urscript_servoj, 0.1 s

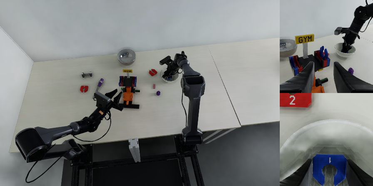R joints 0 132 -98 13 52 -43, 486 -287 36, 16 14 -98, 55 -83 -3, 45. L joints -52 74 -18 -19 -44 9, 267 61 232, 78 -60 -17, -60 -80 4, 27. Camera -156 -33 998, 47 -3 -88, -9 -100 -1
servoj([0.0072, 2.3042, -1.7104, 0.2191, 0.9075, -0.7527]) # right
rq_move(140) # right
servoj([-0.9066, 1.2987, -0.3183, -0.3299, -0.7656, 0.1563]) # left
rq_move(185) # left

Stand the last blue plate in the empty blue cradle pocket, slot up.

servoj([0.0206, 2.2207, -1.7322, 0.2186, 0.9922, -0.6720]) # right
rq_move(254) # right
servoj([-1.0163, 1.3280, -0.4011, -0.5722, -0.8692, 0.1438]) # left
rq_move(187) # left
